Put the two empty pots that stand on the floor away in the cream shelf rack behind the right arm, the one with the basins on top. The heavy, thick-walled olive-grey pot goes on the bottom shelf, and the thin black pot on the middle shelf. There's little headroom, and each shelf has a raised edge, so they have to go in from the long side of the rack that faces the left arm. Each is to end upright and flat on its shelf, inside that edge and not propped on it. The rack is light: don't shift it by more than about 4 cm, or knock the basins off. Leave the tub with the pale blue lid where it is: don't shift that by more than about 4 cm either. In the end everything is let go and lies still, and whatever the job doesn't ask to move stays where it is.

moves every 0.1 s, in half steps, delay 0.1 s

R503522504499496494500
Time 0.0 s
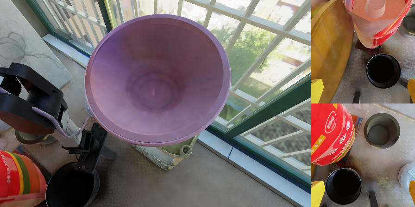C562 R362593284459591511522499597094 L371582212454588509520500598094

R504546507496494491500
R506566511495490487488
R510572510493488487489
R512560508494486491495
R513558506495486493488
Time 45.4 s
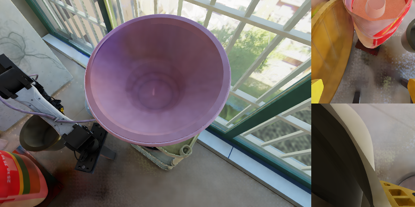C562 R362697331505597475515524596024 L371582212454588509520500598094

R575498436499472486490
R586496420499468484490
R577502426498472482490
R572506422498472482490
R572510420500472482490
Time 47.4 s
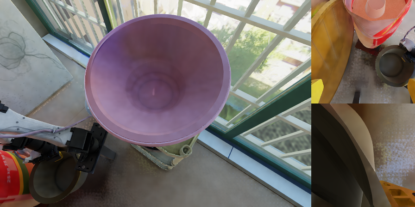C562 R380697278520597485460522589024 L371582212454588509520500598094

R603532445504482477490
R616536438506476476490
R614532459505482473490
R624534469506482470490
R629538472509478472490
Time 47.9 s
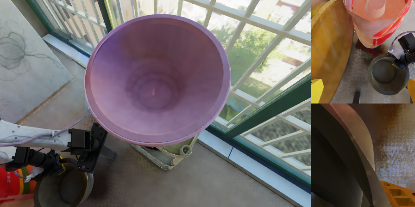C562 R386699264522597486446524581024 L371582212454588509520500598094

R635540469509474472490
R648538477508472470490
R652534486508470470490
R644530496511472471490
R644528504510472469490
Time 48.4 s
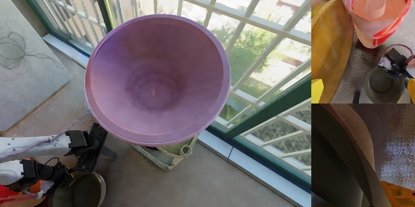C562 R399704252526596490430526566024 L371582212454588509520500598094

R645528510511472471490
R636524520513474473490
R642520529513474471490
R642520535513472471490
R629518544515476473490
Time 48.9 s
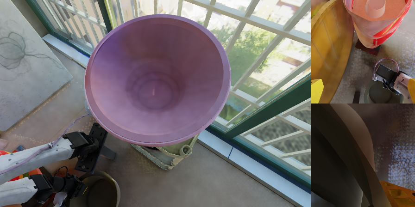C562 R413708243531595493417531546024 L371582212454588509520500598094

R633514553517474472490
R634512559517470474490
R621510564518474476490
R620508570518474476490
R621506576518472478490
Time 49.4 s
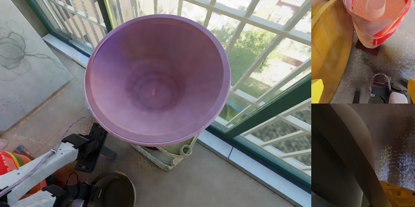C562 R430710238537593499410536523024 L371582212454588509520500598094

R605506579520476480490
R603498586521474482490
R602494592521470484490
R580494586520476488490
R574478585518474490490
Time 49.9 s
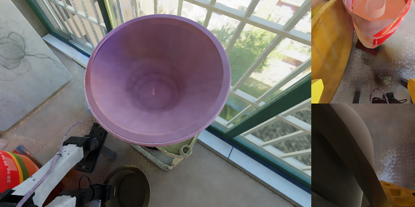C562 R446710238541591505409541502024 L371582212454588509520500598094

R585464587514460497490
R596446593509442502490
R596448593507440503490
R596448593506438501490
R596448593506438501490
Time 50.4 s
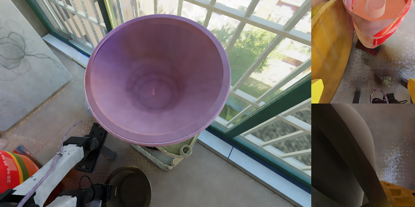C562 R447709239542591506409542505024 L371582212454588509520500598094

R596448593506438501490
R596448593506438501490
R596448593506438501490
R596448591506438501490
R596448591506438501490
R596448591504438501490
R596448591504438501490
R596448591504438501490
R596448591504438501490
R596448591504438501490
R500500500500500500490
hold
R499506506
R502506510
R506504519
R509504533507498496490
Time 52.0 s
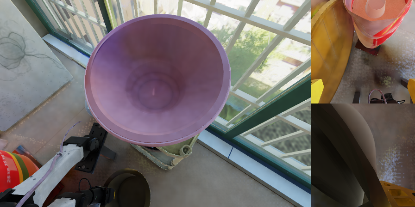C562 R445709235540592503408540505024 L371582212454588509520500598094

R511504543509498496490
R511504545511498496490
R511504545511498494490
R509506555513498493490
R508508560513500493490
R505510566517502495490
R505512566519502494490
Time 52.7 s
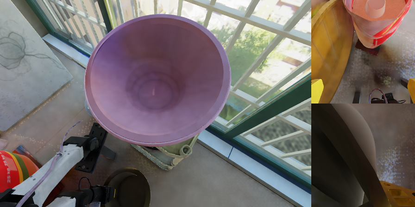C562 R446710237541591505409540504024 L371582212454588509520500598094

R503510555515504495490
R502508551515504495490
R502508551515504493490
R504508552515504493490
R507506554515502493490
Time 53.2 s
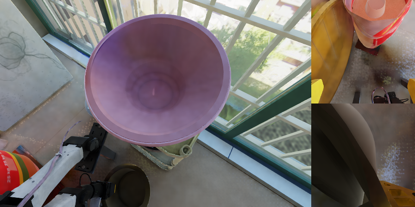C562 R445710242541591508409541507024 L371582212454588509520500598094

R507504554515502495490
R507504554515502493490
R507504554515504493490
R507504556515504493490
R508502551515502495490
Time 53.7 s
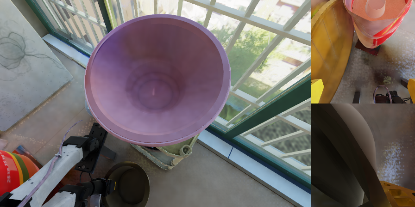C562 R445711245542590509409541509024 L371582212454588509520500598094

R509502547513502495490
R508502541513502495490
R508502541513502495490
R508502539513502495490
R508502539511502496490
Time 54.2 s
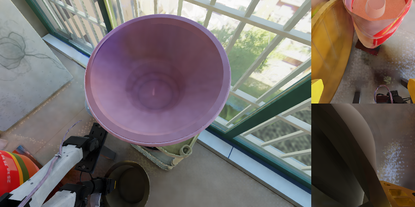C562 R445711246542590510409542509024 L371582212454588509520500598094

R507502535511502496490
R505500525507502496490
R502500510
hold
hold
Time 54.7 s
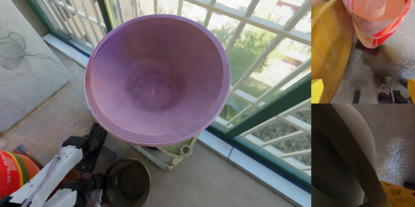C562 R446711251544589513410543512024 L371582212454588509520500598094

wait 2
R517496495500492498490
R536494489497486496490
R556488485493480495490
R569482478489478496490
R566470473485480497490
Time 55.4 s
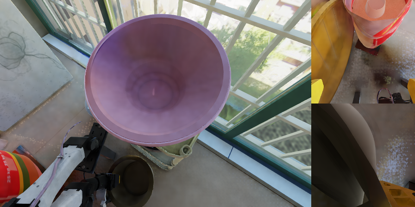C562 R451711252544588518410544504024 L371582212454588509520500598094

R562458473482482500490
R549454478482482502490
R540456486484480501490
R529462490484478503490
R523468493485474505490
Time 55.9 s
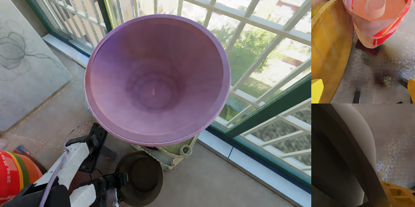C562 R460704253541589520411544485024 L371582212454588509520500598094

R518472496483472507490
R517474495479470508490
R518476496477466507490
R518478498479464506490
R519482502479462506490
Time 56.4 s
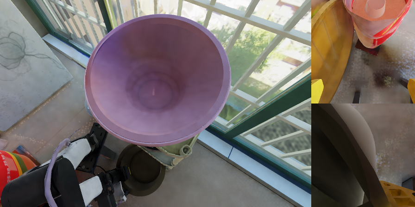C562 R462699259532591525414539468024 L371582212454588509520500598094

R522482508480460504490
R528484509480460502490
R537486511480460500490
R548492515483462497490
R555496520487464494490
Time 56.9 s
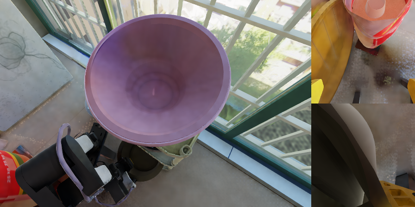C562 R465697267522593529426536443024 L371582212454588509520500598094

R558504515492470491490
R559510509496478489490
R561514498497486486490
R556510495498490488490
R551508498500492488490
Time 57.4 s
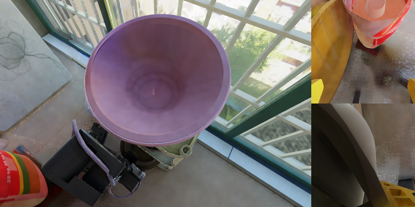C562 R470699274518592534440538430024 L371582212454588509520500598094

R547506499500494488490
R544506497500494488490
R544504495498494490490
R546504495498494488490
R546504495500494488490
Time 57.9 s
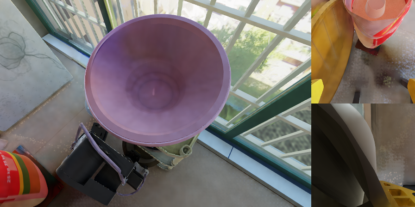C562 R473701276518591538444541428024 L371582212454588509520500598094

R544502495500496488490
R539500492498498490490
R535498491496498491490
R533498489496500491490
R532498487496500491490
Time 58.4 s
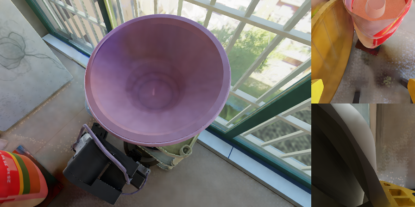C562 R475702277519590540446543428024 L371582212454588509520500598094

R530496488496500493490
R531496490496500493490
R527496491496500493490
R519496492
R511498496
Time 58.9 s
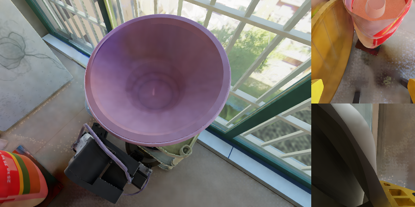C562 R477702276521590539448544427024 L371582212454588509520500598094

R507498496
R505498497
R504498497
R504498497
R504498497
R504498497
R504498497
R504498497
hold
R510502510504500497490
R520506520507500495490
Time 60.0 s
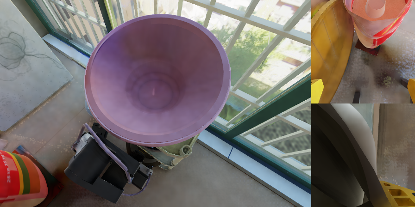C562 R478702276522590538448544427024 L371582212454588509520500598094

R522516526511500494490
R512526530516502497490
R496534529515502501490
R489536529515502503490
R491538524513502504490
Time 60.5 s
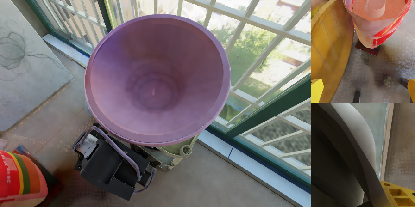C562 R484706278529587541452550428024 L371582212454588509520500598094

R492540520511502504490
R494538520507502505490
R492538522507500505490
R488534523507500507490
R484532522507502507490
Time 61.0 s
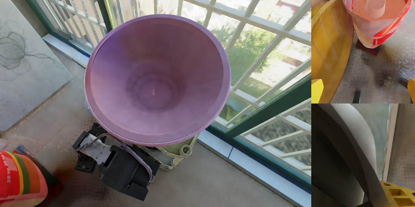C562 R486712280530585543453552429024 L371582212454588509520500598094

R483522518505502507490
R483516516505502507490
R482510512505502505490
R482510512505502505514
R482508512505500505500
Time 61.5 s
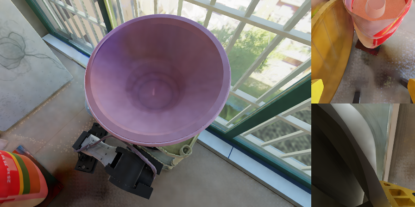C562 R486715281530585543452553430024 L371582212454588509520500598094

R480508512505500505507
R470520494493502514495
R473520489491502514504
R474518491490502512500
R476516491490500512508
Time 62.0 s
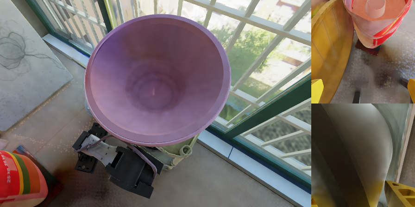C562 R488713284533580550455560434041 L371582212454588509520500598094

R475514487486500513505
R476510484484500513517
R480506482484502511515
R484498479484502509522
R491492475481502508516
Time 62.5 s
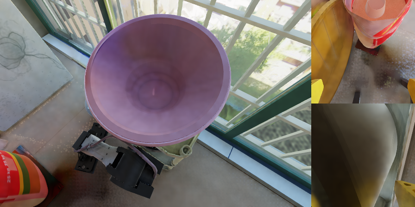C562 R486713285531580552453560435066 L371582212454588509520500598094

R498492472480500504507
R504496469480500502500
R502502469480502504500
R502502471480500504500
R502502471480500502500
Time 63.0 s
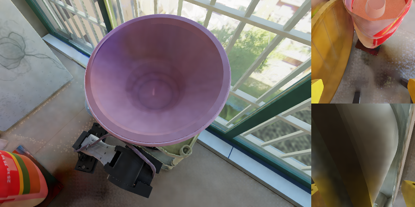C562 R485712286530580553453560436077 L371582212454588509520500598094

R504502471480500502500
R503504473480500502500
R498506478484502503500
R493506485489502504500
R496506491495500503500
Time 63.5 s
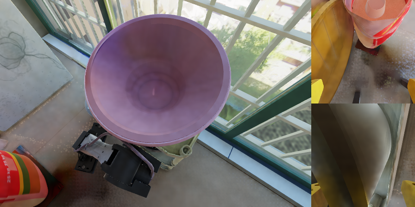C562 R485711283529583547452555432077 L371582212454588509520500598094

R501502494
R504500497
R504500497
R504500499
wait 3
R495482493
R489466484
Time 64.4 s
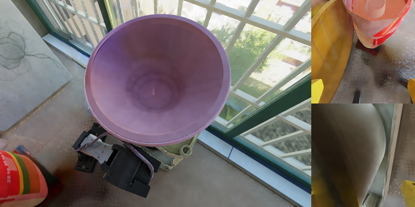C562 R484712282527585546451553431077 L371582212454588509520500598094

R490448471
R486440468496498493500
R475444466499496494500
R470452463499494494500
R478470472499492494500
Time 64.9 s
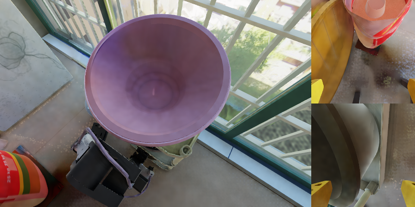C562 R480701276527585546448553433077 L371582212454588509520500598094

R488482482496492493500
R493490487496492493500
R493492487499494494500
R493494487
R497494486
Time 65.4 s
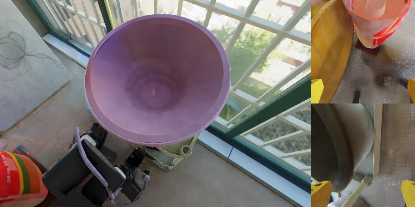C562 R476697272528584546449554432077 L371582212454588509520500598094

R506496487497496495500
R508496490497498495500
R509498494
R507500495
R507500496
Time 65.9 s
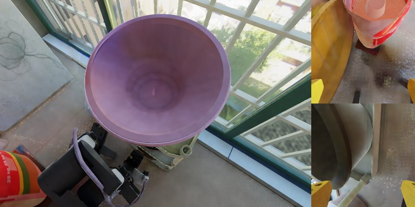C562 R475697271528584546451554432077 L371582212454588509520500598094

R505500497
R505500497
R504500497
hold
hold
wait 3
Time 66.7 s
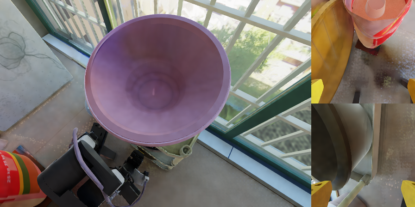C562 R476697270529584546451554431077 L371582212454588509520500598094

hold
hold
hold
hold
hold
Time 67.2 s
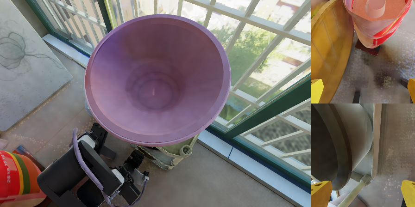C562 R476697270529584546451554431077 L371582212454588509520500598094

hold
hold
hold
hold
hold
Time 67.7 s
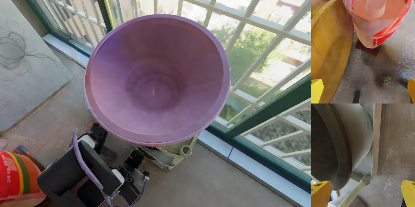C562 R476697270529584546451554431077 L371582212454588509520500598094

done
